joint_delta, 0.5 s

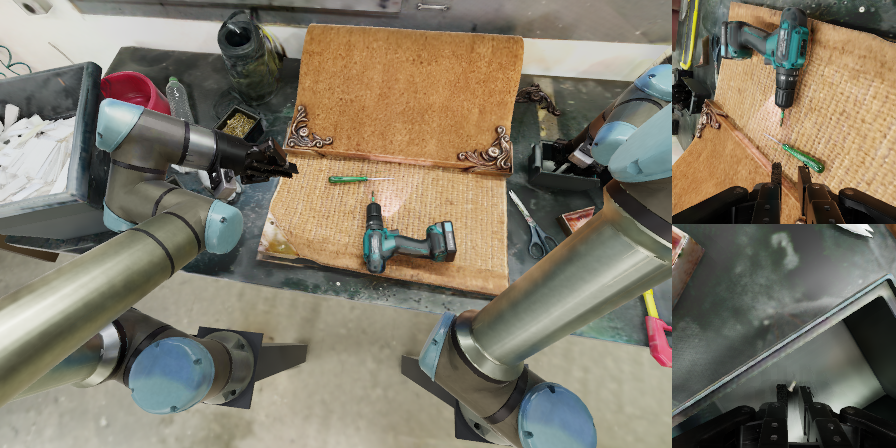R joints 57 -59 100 -133 -90 7, 589 -530 16, 2 0 -100, 63 77 1, 13. L joints 75 -100 137 -158 -125 -45, 413 172 222, 24 -66 -71, -24 66 -71, 15. Camera 85 3 767, 36 9 -93, 11 -99 -6

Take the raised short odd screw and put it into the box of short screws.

R500480491529500500487 L500500500500500500499
